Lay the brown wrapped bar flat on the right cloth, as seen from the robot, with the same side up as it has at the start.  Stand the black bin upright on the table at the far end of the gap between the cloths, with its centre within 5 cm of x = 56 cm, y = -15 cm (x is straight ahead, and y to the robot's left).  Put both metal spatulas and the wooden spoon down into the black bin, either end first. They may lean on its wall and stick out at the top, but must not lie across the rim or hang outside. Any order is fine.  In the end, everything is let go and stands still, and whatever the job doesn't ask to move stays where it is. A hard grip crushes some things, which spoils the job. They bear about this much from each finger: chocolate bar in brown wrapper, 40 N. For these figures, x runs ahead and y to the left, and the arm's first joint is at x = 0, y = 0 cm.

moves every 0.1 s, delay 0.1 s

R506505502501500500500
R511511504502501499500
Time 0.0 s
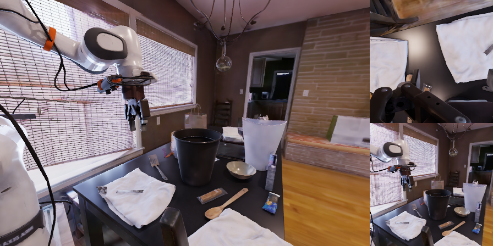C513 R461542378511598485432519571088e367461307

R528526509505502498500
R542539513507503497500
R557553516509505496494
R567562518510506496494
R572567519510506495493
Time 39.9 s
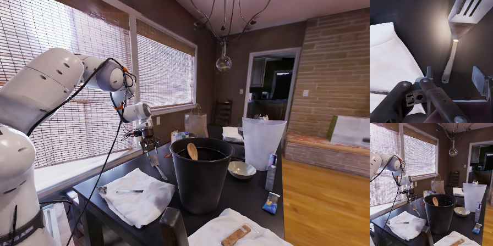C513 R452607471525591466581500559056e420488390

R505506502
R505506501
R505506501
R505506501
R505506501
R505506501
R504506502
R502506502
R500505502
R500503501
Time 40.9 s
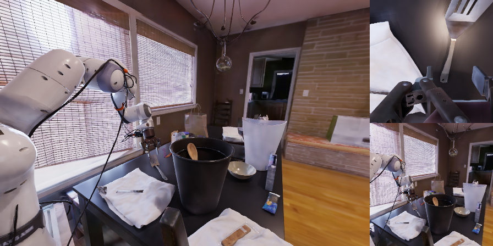C513 R453608471525590464582500558056e420490390

hold
hold
hold
hold
hold
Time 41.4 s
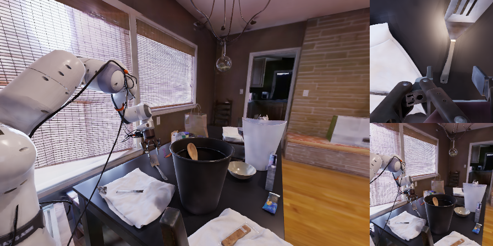C513 R453608471525590464582500557056e421491391

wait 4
R502505500
R504511499
R509524498
R513536498500501500500
R514542499
R515545500e503522512
R513540501e500519511
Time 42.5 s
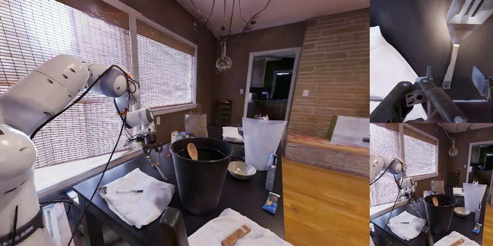C513 R457619468523589461583502555056e422495393

R510533502
R504523503
R502515504
R501508505
R501504505
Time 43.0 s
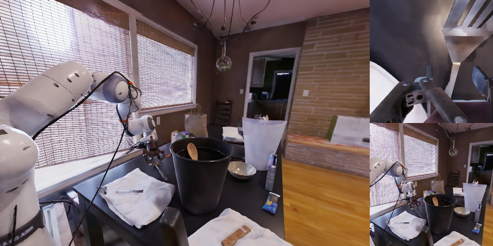C513 R459628467525589461583501555056e422500396

R501502505503499501460
R500502505503499501460
R500502504502499501460
R500502504502499501460
R500503503502499501467
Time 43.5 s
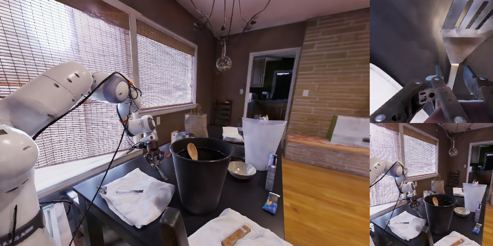C513 R459628468525589462583501555024e422500396

R500503503502499501476
R500503503502499501486
R500503503502499501488
R500503503502499501488
R500503503502499501488
R500503503
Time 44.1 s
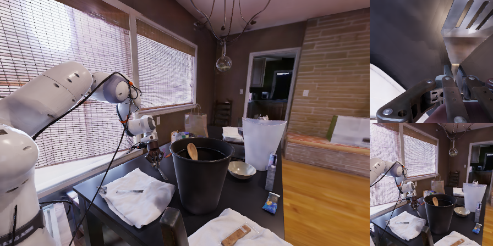C513 R459628468525589462583500555012e422500396

R499503502
R499503501
R499503500
R499495500
R499488500
R500466499
R501445497502498502490e490462481
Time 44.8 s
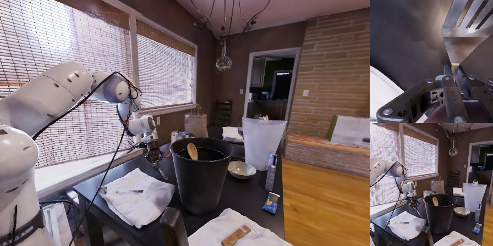C513 R459627469525590463583500555012e422498395

R504420491504497504490e490444467
R507403483505495506490
R508393474505494507490
R507392467505493508490
R506394463505493509490
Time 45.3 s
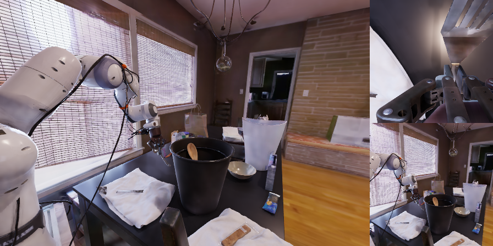C513 R464598472520594474581499559012e420484385

R503398462505492510490
R501401463505492510490
R501403464504491510490
R503405462504491511490
R505407461505491511490
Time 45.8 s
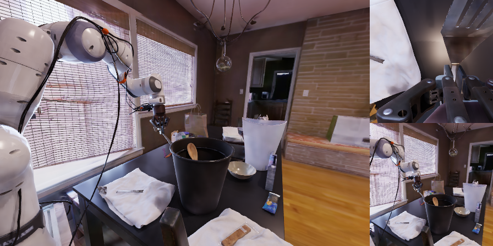C513 R469562465510598485575502566012e416468367

R511412454505491512490
R517416449506490512490
R525429438506490513490
R531441430506489514490
R536462421505490514490
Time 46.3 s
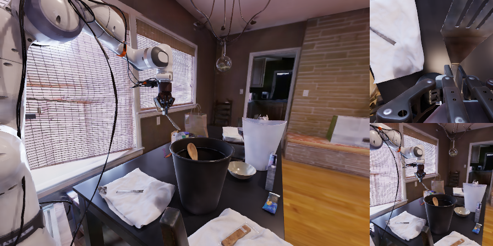C513 R478532450496600497567505574012e413460353

R539478416505490514490
R539491414504490514490
R537499413504490514490
R534506415503490513490
R531510419503491513490
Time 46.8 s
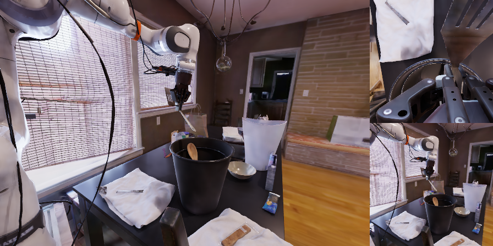C513 R498527420481598504558508581011e416458345

R523514432502492512490
R518518444502493511490
R510515461501494509490
R504511474500496507490
R498504485499497505490
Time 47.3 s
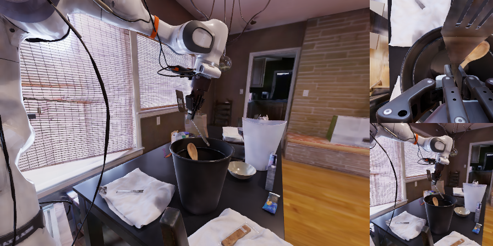C513 R509533400472596507551509586011e420459342

R494499491498498504490
R492496494498498504490
R492495494498499503490
R493495494498499503490
R493495494498499503490
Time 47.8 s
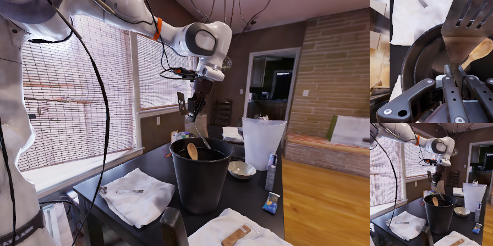C513 R509534400471595507550509586011e421460342

R493495494498499503490
R493496494498499503490
R493496494498499503490
R493496494498499503490
R493496494498499503490
R493496494498499503490
R494496495498499503490
R497497496
R499499497
R501500498
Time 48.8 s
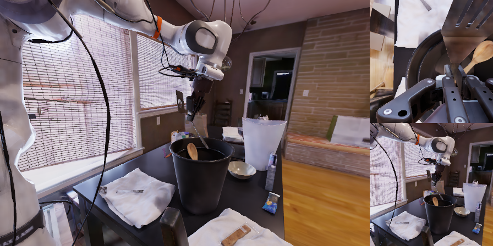C513 R507533399468595506549511586011e422460342

R501501498
R501501498
R501501498
hold
hold
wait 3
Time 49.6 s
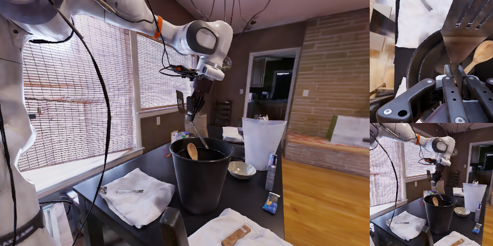C513 R507533398467594505549512586011e422460342

hold
hold
hold
R501507499
R501514499
R503535500
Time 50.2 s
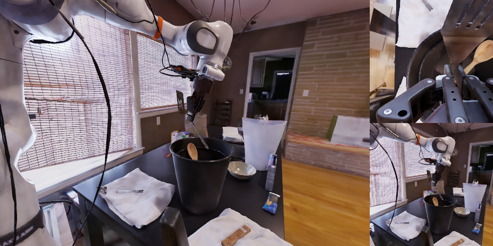C513 R507534398467594505549513586011e423460342

R504554500
R506572500499500499490
R505583500
R504585500498500498490
R503583500
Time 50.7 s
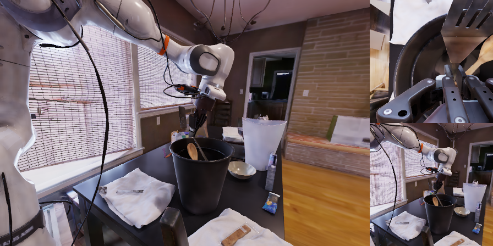C513 R510556399466594503548515586011e428463345

R501577500
R500571499
R498565499
R497560499
R497554499
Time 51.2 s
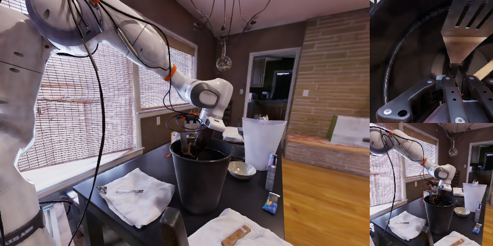C513 R511583399466594502548516586011e435468349

R497549500
R497543500
R497538500
R496529500
R496522501
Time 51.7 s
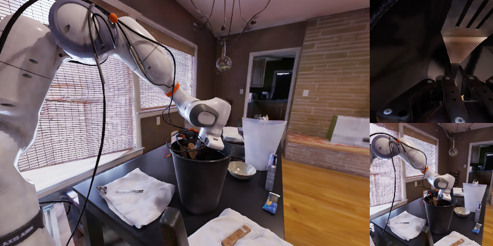C513 R511599398467594501548516586011e440473352

R496513501502501498524
R496506501502501498524
R496502501502501498523
R496501500502501498514
R496501500502501498505
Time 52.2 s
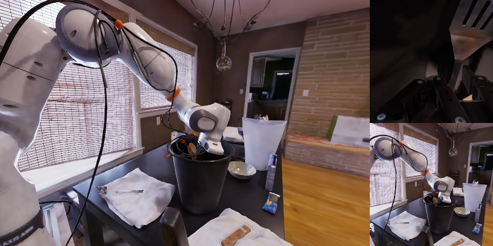C513 R511602399467594500547516587035e442474353

R496501500
R496501500
R496501500
R495501500
R494500499
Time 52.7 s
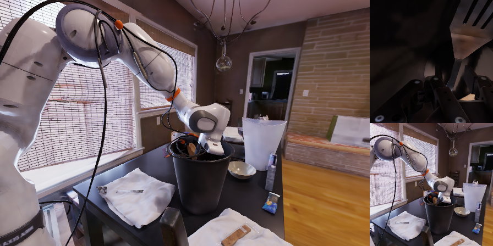C513 R511603399468595501548515587035e442474353

R495498499
R496496499
R498488500
R499481500
R499459500
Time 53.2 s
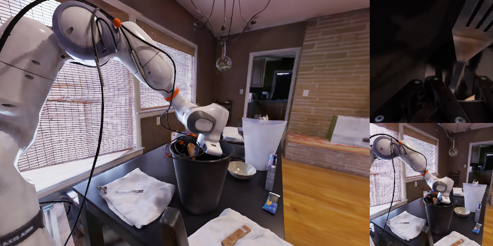C513 R511602399469595503548513587035e439472351

R497439499
R496417498498499501500
R497403498497499500500
R497397497495496497514
R496397495493493494514
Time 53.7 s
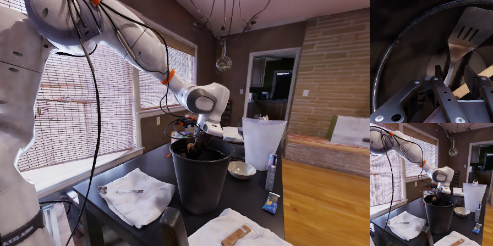C513 R510576400470595504546511588038e430465347

R472416497490489491516
R449433500488486490507
R425462502487485489506
R410484501486485489500
R402500497487486488500
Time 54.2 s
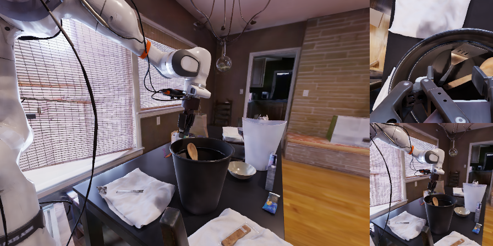C513 R494551403481598490530515594055e412457340

R403508495488487487500
R406512494490487486500
R408512494492488485500
R412518495494487483500
R416524496495487482500
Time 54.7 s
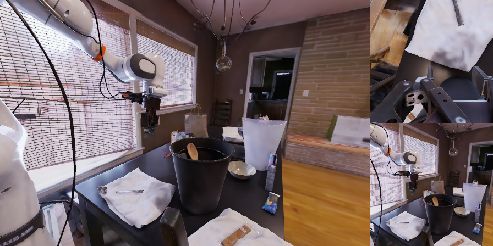C513 R456556406496597477513524596055e390454330

R424538496498486481500
R432549496501485481500
R446563496504484482500
R457572497506484483500
R470578498508485485500
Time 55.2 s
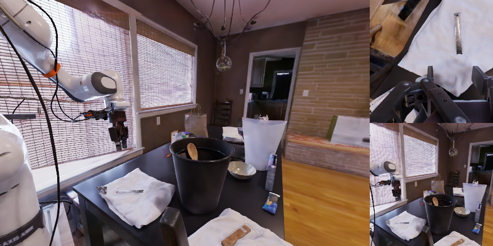C513 R428576407520596480497521598055e378455323

R477580499509486487500
R484570502508488491500
R486560504506490494500
R491541507504494498500
R493527510503497500500
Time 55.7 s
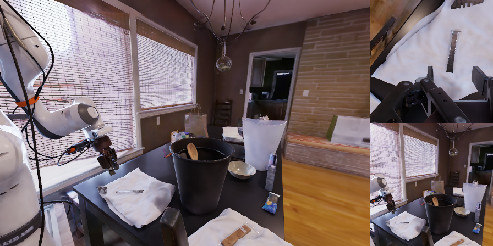C513 R422600404537593493483514598055e379455329

R495514511
R497506512
R498502512
R499500512
R500499512
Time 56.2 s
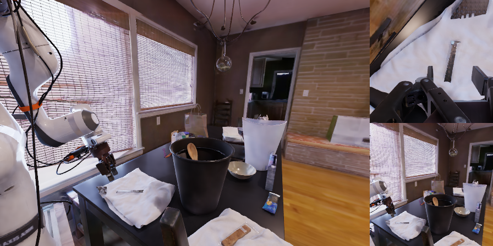C513 R421604404536593495482513598055e382454334

R500499511
R500499511
R500499511
R500499511
R500499511
R500500510
R500501508
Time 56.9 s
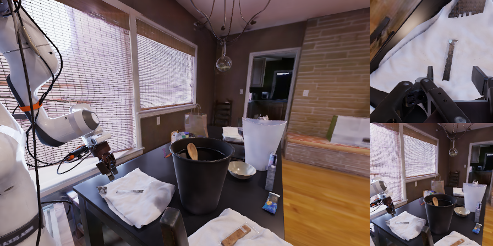C513 R421604406536593496482511598055e382454335

R500501504
R499501502
hold
hold
hold
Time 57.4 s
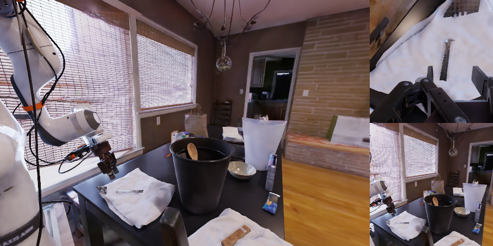C513 R421604407536593496482511598055e383454336

R501503501
R502505501
R503511500
R504516501
R504519501
R503521501
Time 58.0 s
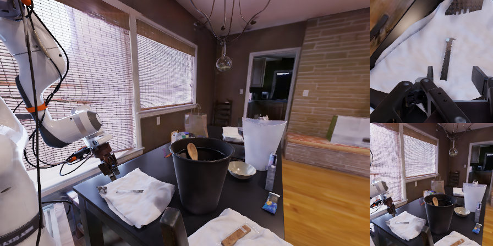C513 R423607407538593496482512598055e387455340

R503521502
R502521503
R502522503
R502522502
R504524501
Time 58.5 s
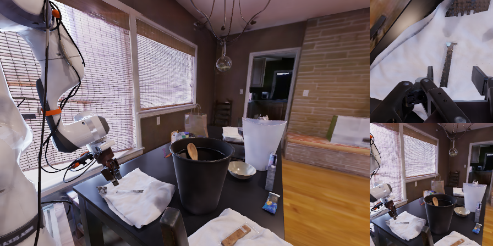C513 R424613407536593497482510598055e399456347

R507526500
R509526499
R509527498
R508523498
R506519498
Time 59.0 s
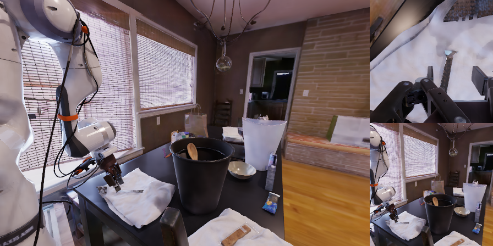C513 R426621408536593497482510598055e411460354

R505513498
R504507498
R504504497498499499460
R504502496499499499460
R504501495499499498460
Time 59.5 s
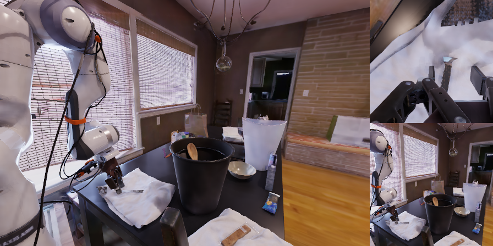C513 R426624409534594497482510598042e417462356

R504501495498500498460
R504501495498500499467
R504501495498500499477
R503501495498500499486
R503501495498500499489
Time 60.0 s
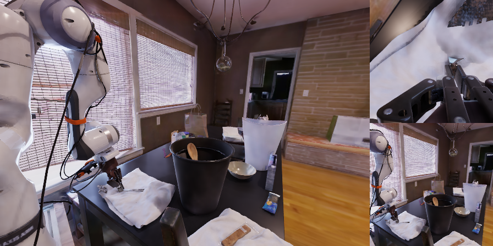C513 R426624409535594497482510598010e416462356

R503501495498500499489
R504501495498500499489
R504501495
R503501495
R503501496
R502501496
R502493496
R502486496
R503473496
R503460496
R504452495498499499490
R507449492497499498490
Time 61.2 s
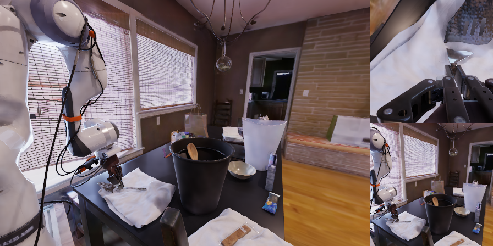C513 R426618410531595493484512598010e409459352

R512443490495500498490
R514439489494501499490
R517422489490503501490
R520406488487505503490
R521392491484506506490
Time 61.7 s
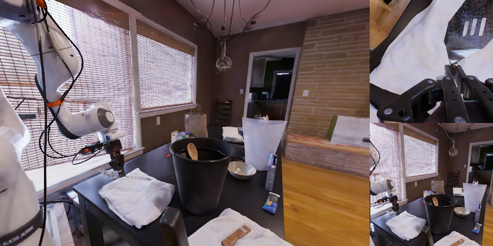C513 R431598407528594480490523597010e389455339

R518386495484506509490
R516386496483507512490
R515390497483507515490
R520395497485507518490
R527400499487507520490
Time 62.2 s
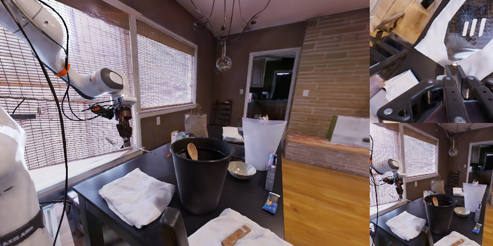C513 R440557404517589458497543590010e383454330

R544412499492507522490
R558423499497508523490
R576445498505508523490
R587462497511508523490
R593480497517509522490
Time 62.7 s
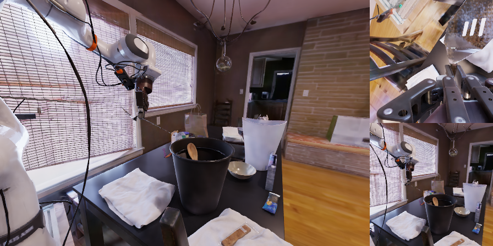C513 R464530400495590456498544590010e396454336

R595491497521509521490
R594499499522509519490
R594503501521508517490
R584508505516506514490
R573511507511504512490
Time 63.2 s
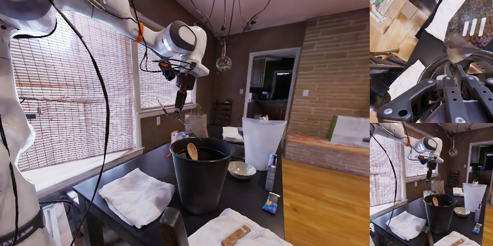C513 R500531394472594480505522597010e418459343

R551509511507501510490
R535504513505500508490
R518496514504498506490
R507490512503498504490
R500486510503498503490
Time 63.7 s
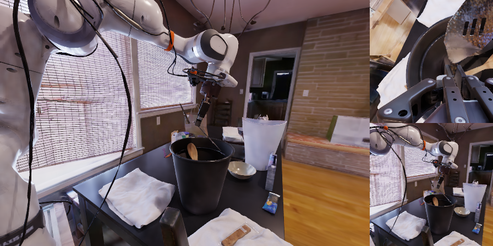C513 R515538394465592484507520598010e435468348

R497486509503498502490
R496487508503498502490
R495489508503498502490
R495490508503498502490
R495491508503498502490
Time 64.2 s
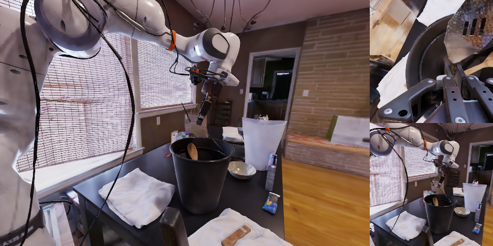C513 R516536394465592484507520598010e436469349

R495491508503498502490
R495491508503498502490
R495491508503498502490
R495491508503498502490
R496492507503498502490
R497495504
R499498502
hold
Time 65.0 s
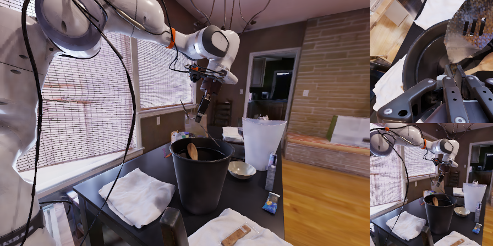C513 R514534396463592486505517598010e436469349

hold
hold
hold
hold
hold
hold
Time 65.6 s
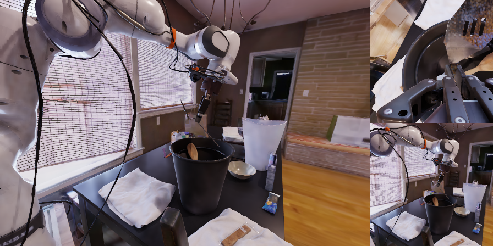C513 R515534396463592486504517598010e436469349

hold
R500508500
R500517500
R500541500499501500490
R500562500499502500490
R500581499
